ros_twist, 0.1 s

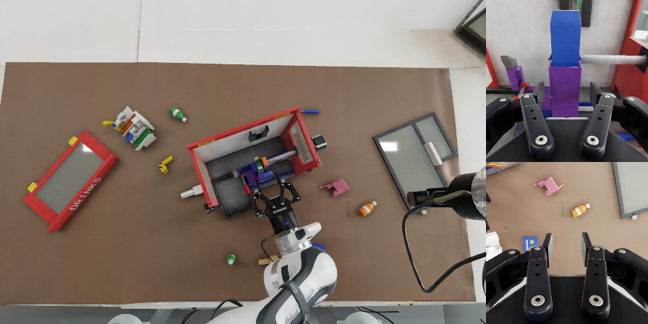R 457 -361 339, -1 0 -100, 7 -100 0, 36. L 516 -66 90, 92 34 -21, 35 -94 2, 60. Camera 451 20 890, 14 -2 -99, 0 -100 2

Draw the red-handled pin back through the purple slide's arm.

right_twist: {linear: {x: 0.000, y: 0.000, z: 0.000}, angular: {x: 0.00, y: 0.00, z: 0.00}}
right_gripper: {position: 0.036}
left_twist: {linear: {x: -0.065, y: -0.027, z: 0.011}, angular: {x: 0.00, y: 0.00, z: 0.00}}
left_gripper: {position: 0.060}
